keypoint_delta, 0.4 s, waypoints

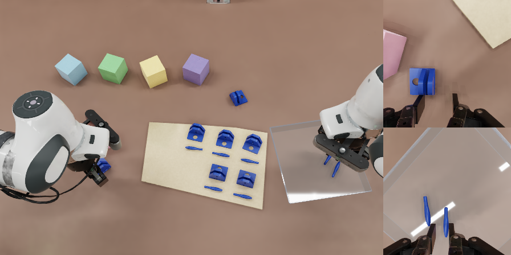R 336 844 358, 0 100 1, -79 0 61, 20. L -297 845 305, 2 100 -3, 69 -4 -72, 41. Camera 876, -5 88 47, 100 5 0

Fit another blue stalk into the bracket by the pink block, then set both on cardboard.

R497515501500501496494500502 L491507507493502510499499503
